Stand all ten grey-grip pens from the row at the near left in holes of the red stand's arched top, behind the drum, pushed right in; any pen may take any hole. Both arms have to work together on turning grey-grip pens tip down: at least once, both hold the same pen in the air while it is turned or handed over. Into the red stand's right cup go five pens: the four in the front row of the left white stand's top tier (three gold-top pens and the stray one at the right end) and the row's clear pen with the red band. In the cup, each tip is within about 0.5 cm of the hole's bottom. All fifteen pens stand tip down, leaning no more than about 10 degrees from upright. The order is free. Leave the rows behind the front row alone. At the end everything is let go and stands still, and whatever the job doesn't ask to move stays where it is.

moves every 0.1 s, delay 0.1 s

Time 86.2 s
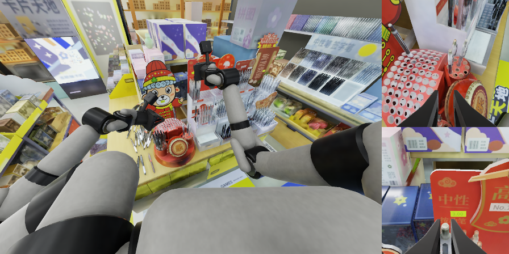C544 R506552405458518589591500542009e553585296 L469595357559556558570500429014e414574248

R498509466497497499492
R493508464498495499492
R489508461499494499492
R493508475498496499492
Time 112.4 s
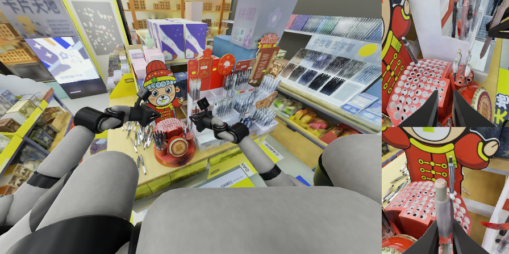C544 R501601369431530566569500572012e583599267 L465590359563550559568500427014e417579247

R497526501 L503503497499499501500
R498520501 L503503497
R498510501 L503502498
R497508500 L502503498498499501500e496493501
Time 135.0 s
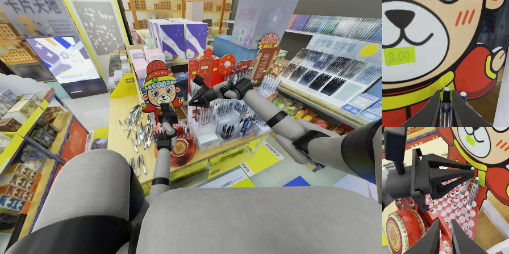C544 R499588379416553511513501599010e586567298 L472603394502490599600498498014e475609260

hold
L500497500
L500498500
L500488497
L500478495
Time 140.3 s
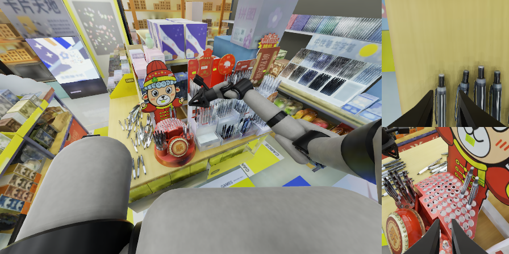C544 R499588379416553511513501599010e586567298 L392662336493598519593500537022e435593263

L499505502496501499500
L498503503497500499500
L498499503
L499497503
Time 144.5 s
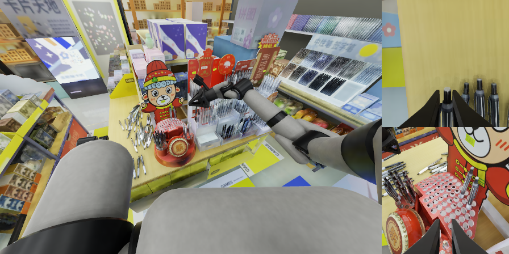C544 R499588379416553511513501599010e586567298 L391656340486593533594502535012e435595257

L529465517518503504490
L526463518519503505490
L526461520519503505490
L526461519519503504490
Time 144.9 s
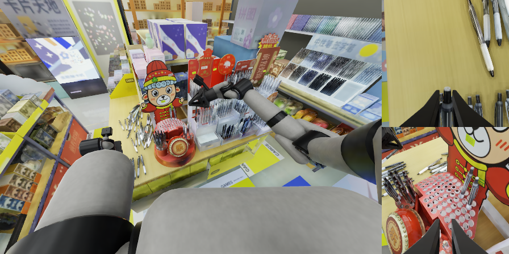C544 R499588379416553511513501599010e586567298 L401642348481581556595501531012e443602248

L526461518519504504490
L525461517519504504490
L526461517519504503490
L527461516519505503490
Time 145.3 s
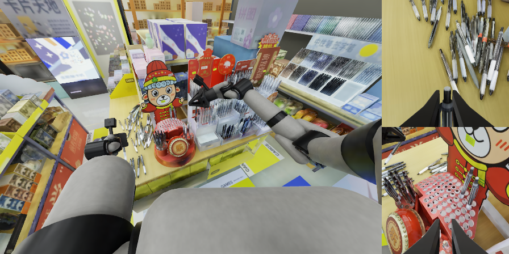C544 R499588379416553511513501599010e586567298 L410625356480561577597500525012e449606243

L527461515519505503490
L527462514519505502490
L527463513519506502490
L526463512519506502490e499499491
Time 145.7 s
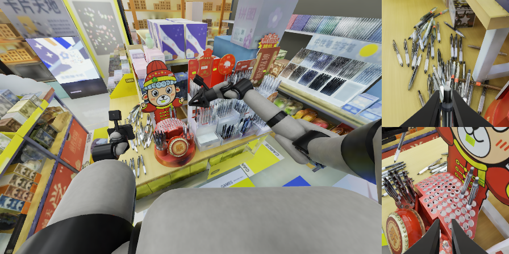C544 R499588379416553511513501599010e586567298 L421610362484537592598498518011e453607240

L527463512519506502490e497498493
L527463511518506502490
L529461514518506502490
L532461516518506503490
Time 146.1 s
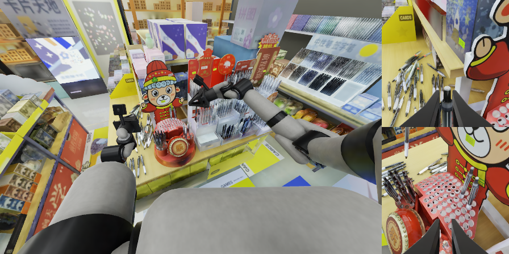C544 R499588379416553511513501599010e586567298 L431595368491511599600498509011e453608238

L533471519512505502490
L529481521507502501490
L527485521504501500490
L517488514503500500490
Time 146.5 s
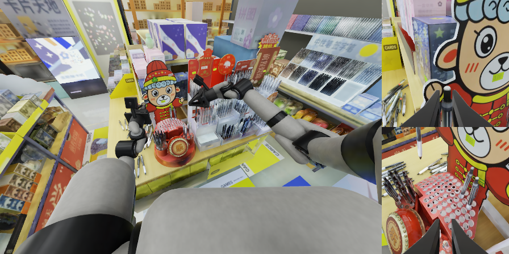C544 R499588379416553511513501599010e586567298 L445586375498497600600500502011e454608243

L517490515
L522494519
L531492523
L518491516
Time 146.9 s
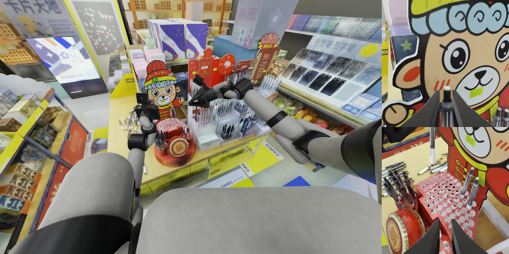C544 R499588379416553511513501599010e586567298 L454584382498495600600501502011e456607250

L516497515e518501516
L516501515e523501515
L522503515
L517499513
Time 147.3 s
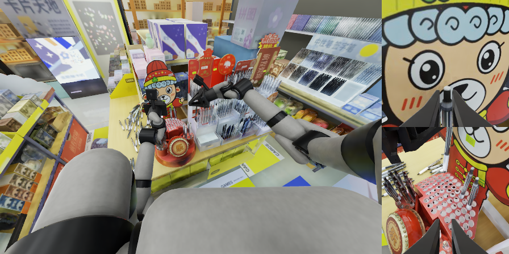C544 R499588379416553511513501599010e586567298 L461584388497494600600501503011e461608256

L510498510
L505501506e515501504
L501504503e517502500
L501507501
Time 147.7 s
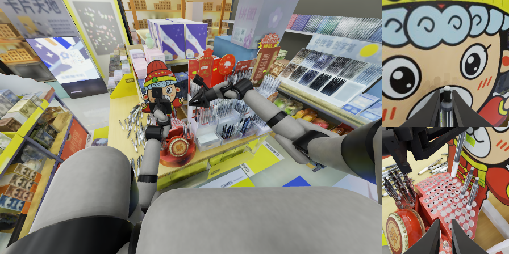C544 R499588379416553511513501599010e586567298 L465584391497494600600501503011e465607260

L498510500
L499509500
L500508501
L500507501e510501498
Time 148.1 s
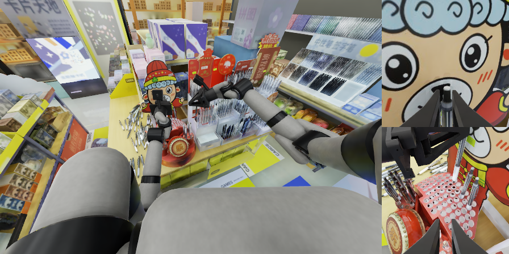C544 R499588379416553511513501599010e586567298 L465587391497494600600500503011e468608259

L500504500e509501499
hold
hold
hold
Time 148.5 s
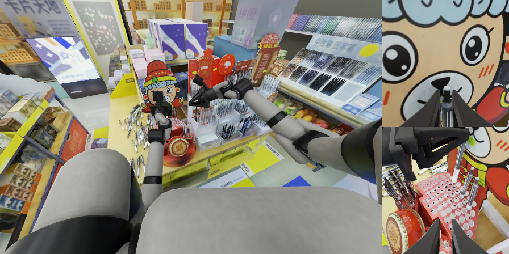C544 R499588379416553511513501599010e586567298 L465588392497494600600501503011e470608259

hold
L500503501
L499506502
L499505501
L499503500
L500503500
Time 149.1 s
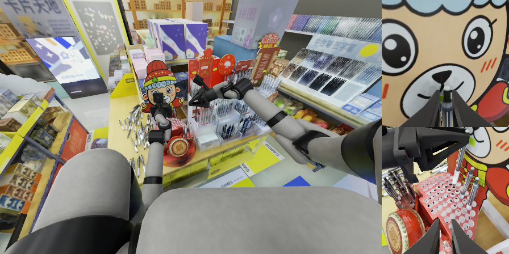C544 R499588379416553511513501599010e586567298 L465590392497494600600501503011e470608259

L500506499
L500507499e507501498
L500507499e508501498
L500508500
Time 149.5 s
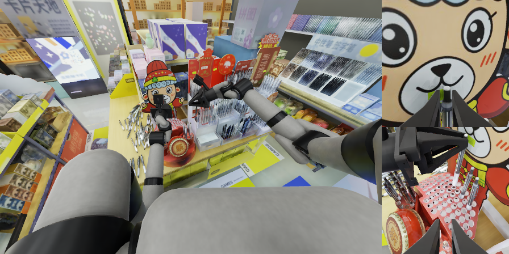C544 R499588379416553511513501599010e586567298 L465592392497494600600500503011e471609258

L500506500
L499505499
L499505499
L500506500
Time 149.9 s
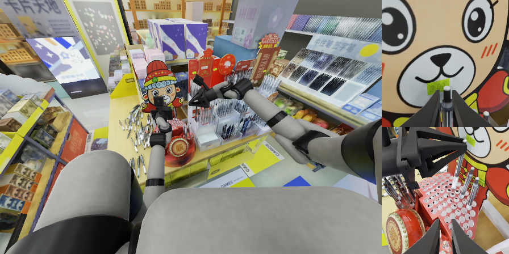C544 R499588379416553511513501599010e586567298 L465595392497494600600500503011e472609258

L500507500
L500506499
L500506499
L500506499
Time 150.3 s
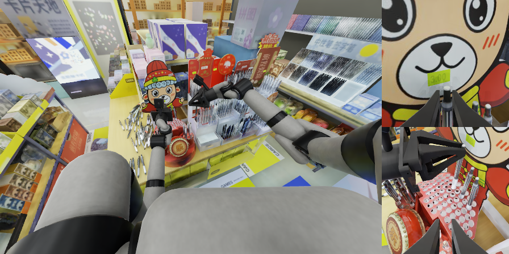C544 R499588379416553511513501599010e586567298 L465597391497494600600500503011e472609257

L500507500
L500506500
L500506499
L500506499
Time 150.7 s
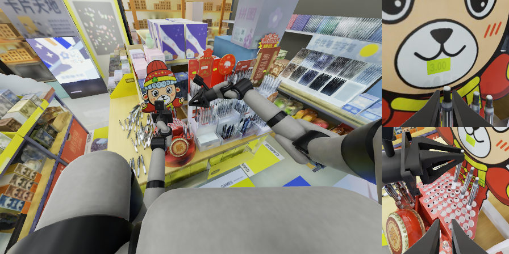C544 R499588379416553511513501599010e586567298 L465600391497494600600500503011e472609257

L500506499
L500507499
L500507499
L500507500
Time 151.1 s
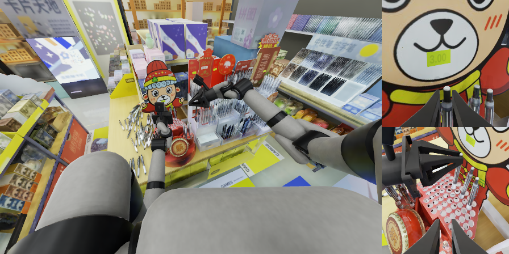C544 R499588379416553511513501599010e586567298 L465602391497494600600500503011e472609256

L500506500
L500507499
L501508499
L501511499
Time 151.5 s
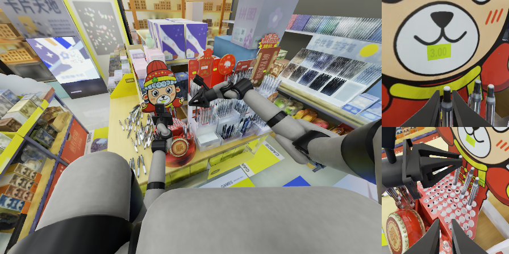C544 R499588379416553511513501599010e586567298 L465603391497492600600500503011e472609256

L501514499
L500514499
L500500500500500500490
hold
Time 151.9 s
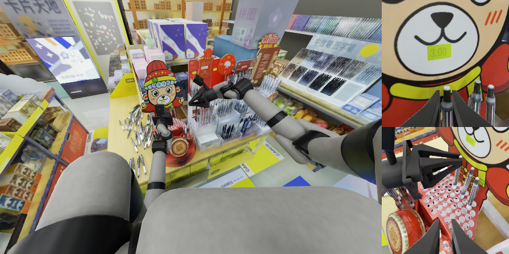C544 R499588379416553511513501599010e586567298 L465603391497490599600500503011e473609256

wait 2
L500501500500500500514
L500501500500500500511
L500502500499500500510
hold
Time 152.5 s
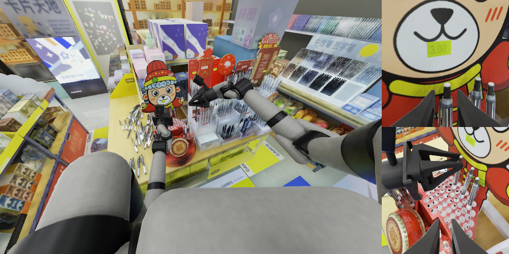C544 R499588379416553511513501599010e586567298 L465604391497491600600500503020e473609256

L500498500
hold
L500489498
L500479495
L490466489499500500500
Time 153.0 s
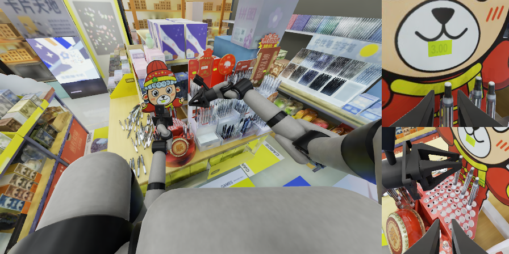C544 R499588379416553511513501599010e586567298 L464602390496492600600500504021e472610256

L481464485496500500500
L471477484494500500500
L468490486492500499500
L467500487490500499500
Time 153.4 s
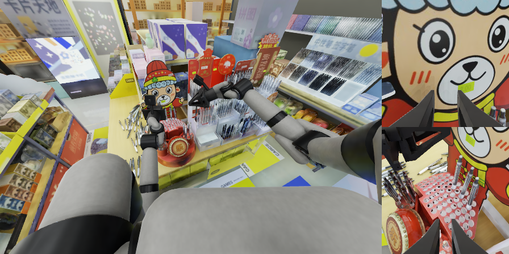C544 R499588379416553511513501599010e586567298 L455590385495498600600500505021e470610253

L481498491494500499500
L483503490495499499500
L482513486491498498500
L472518481489495499500
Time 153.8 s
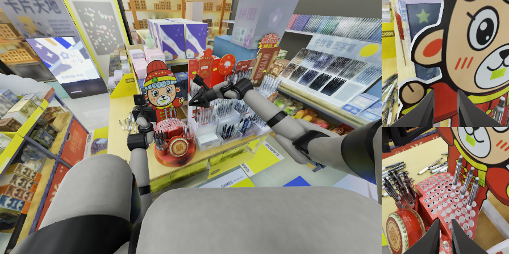C544 R499588379416553511513501599010e586567298 L445593380493509599600500507021e467610251

L485510488493498499500
L487512489493498499500e491499494
L483517487491496498500
L475522483488494499500
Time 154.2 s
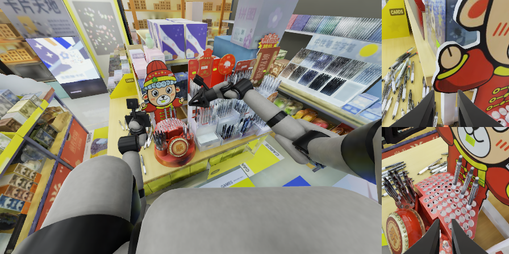C544 R499588379416553511513501599010e586567298 L437599375489521597599499512021e465610249

L477525486487495498500
L479526489486495498500
L486519494489497498500
L486519498487497497500
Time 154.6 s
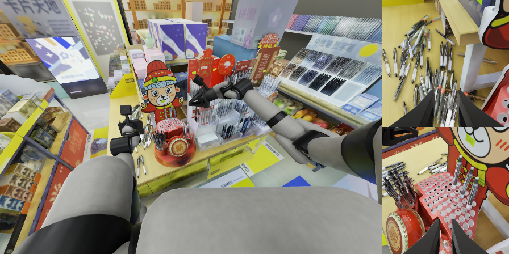C544 R499588379416553511513501599010e586567298 L428610369483540590598500519021e463610248

L483523500485497497500
L488515501490498498500e485493513
L490516499489498498500e487493512
L488525496484496496500
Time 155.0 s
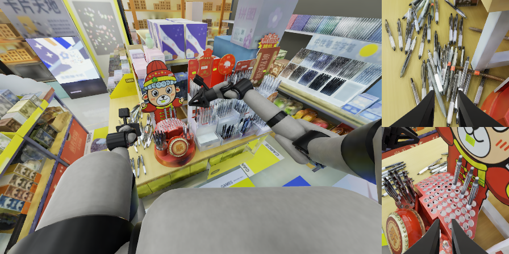C544 R499588379416553511513501599010e586567298 L423620367482556581597499523021e460608253

L489531493482495496500
L494529490484494496500
L497518493490496498500
L502518491490496498500
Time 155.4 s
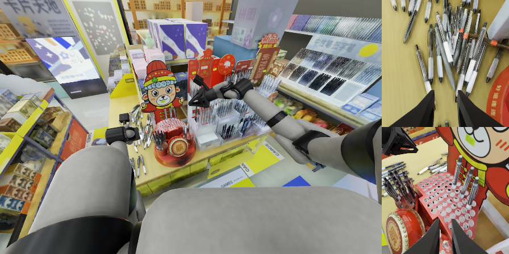C544 R499588379416553511513501599010e586567298 L420632364481574565596499529021e458606259

L505524487488494497500
L507523489489495497500
L509523488490495496500
L509523486489494496500
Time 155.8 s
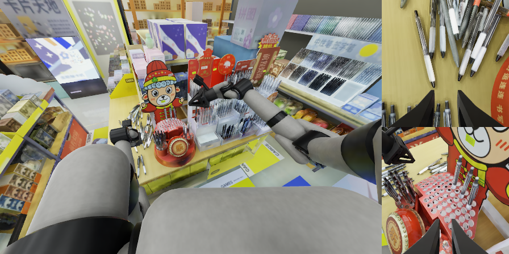C544 R499588379416553511513501599010e586567298 L422642358481583552594499535021e461606262

L509523486489495497500
L508523488488496496500
L505522491488496496500
L504519494489496496500
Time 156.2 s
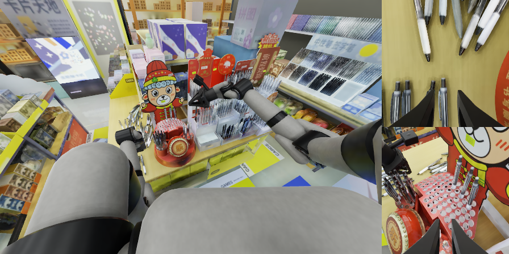C544 R499588379416553511513501599010e586567298 L425653353484592536591499541021e464605266

L501514498490498497500
L499511501492499497500
L497507503493500498500
L496505502494500498500
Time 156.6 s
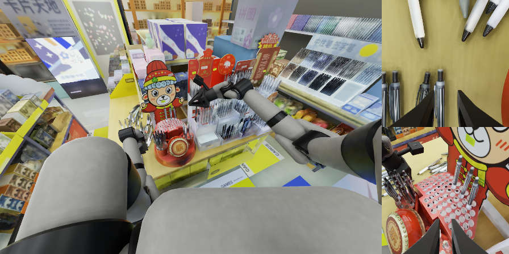C544 R499588379416553511513501599010e586567298 L427660351490597523590499544021e464602272

L498504502495500499500
L497500502e501494509
L497501502498500499500
L498503503497500498500
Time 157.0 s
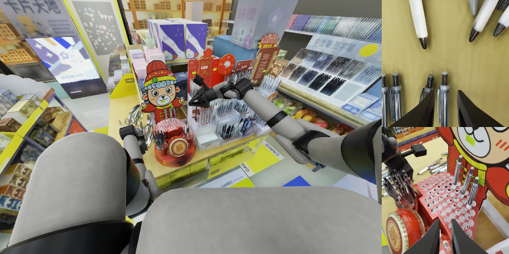C544 R499588379416553511513501599010e586567298 L425663351490598517590501544021e463600276

L500504503496500498500
L499501504497500498500
L498498504
L498496504
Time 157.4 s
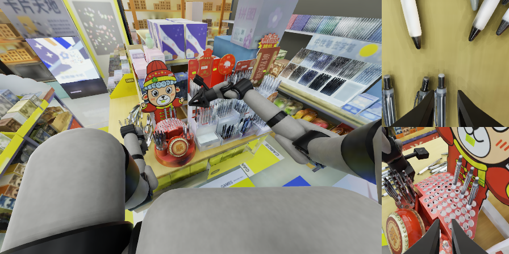C544 R499588379416553511513501599010e586567298 L427665351495599512590500544021e462597280

L497497502
L498497502
L499497502
L499498502
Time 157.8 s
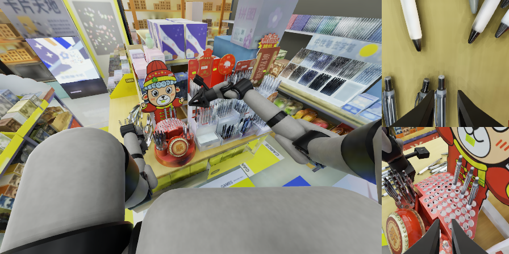C544 R499588379416553511513501599010e586567298 L426665351495599512590500544021e462597280

hold
hold
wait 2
L497500505
L495500510
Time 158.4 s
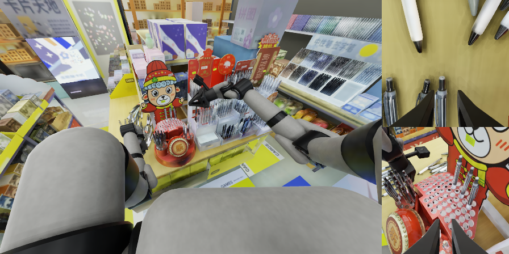C544 R499588379416553511513501599010e586567298 L426665352495599512590500544021e461596281

L493499513
L493498513
L494499509
L496501505
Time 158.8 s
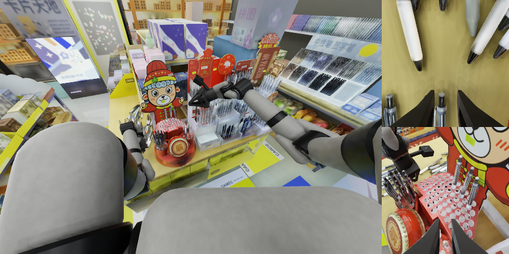C544 R499588379416553511513501599010e586567298 L424666356495599512590499544021e460592285

L498504503
L498504501
L499504500
L498504501
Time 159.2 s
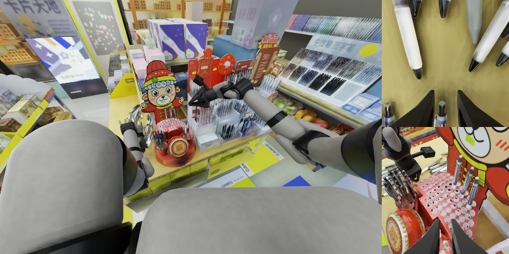C544 R499588379416553511513501599010e586567298 L424667356495599512590499544021e459591287

L498503500
hold
hold
hold
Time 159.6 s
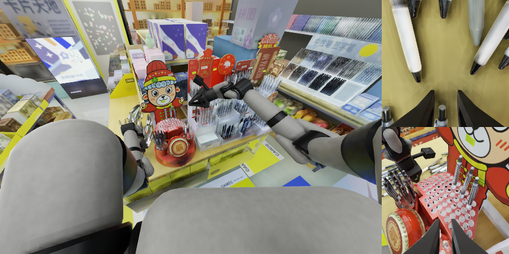C544 R499588379416553511513501599010e586567298 L423668356495599512590499544021e459590287

hold
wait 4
L501499497
L502499495
L504500493
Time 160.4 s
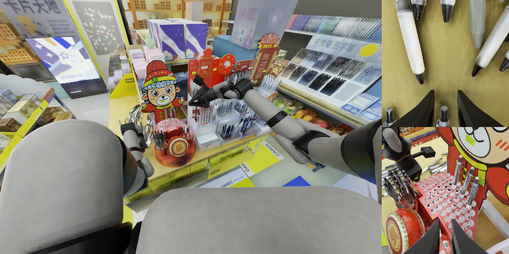C544 R499588379416553511513501599010e586567298 L423668357494599513590500544021e459591286

L506503490
L506502490
L507501491
L508503490
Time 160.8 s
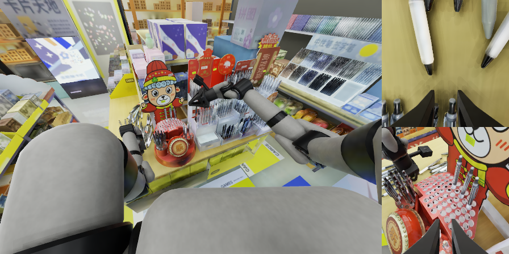C544 R499588379416553511513501599010e586567298 L422667354493599513590501544021e460594283

L509505489
L509505491
L507504495
L505501499
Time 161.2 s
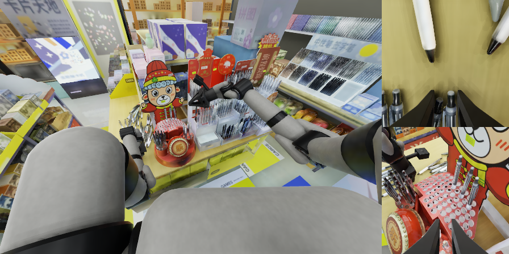C544 R499588379416553511513501599010e586567298 L423669351493599513590501544021e461596281

L505501499
L505500499500500500479
L505501499499500500479
L503501498499500500484
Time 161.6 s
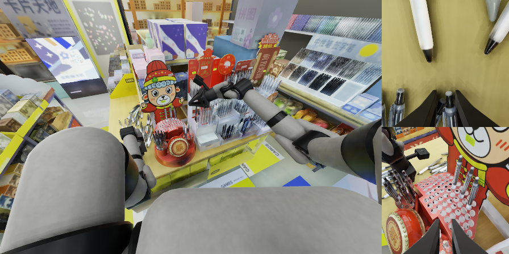C544 R499588379416553511513501599010e586567298 L423669351493599513590501544016e461596281

L502500499499500500484
L502500499500500500485
hold
L502500499
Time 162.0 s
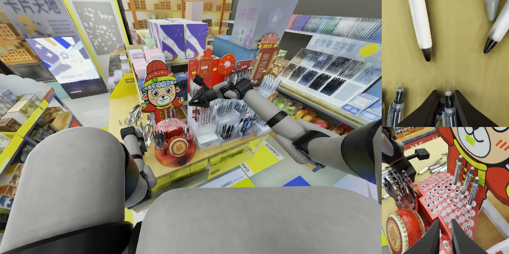C544 R499588379416553511513501599010e586567298 L424669351492599513590501544016e461597280

L501494500503500501490
L500487501506500502490
L499476503511501505490
L499468505515501507490
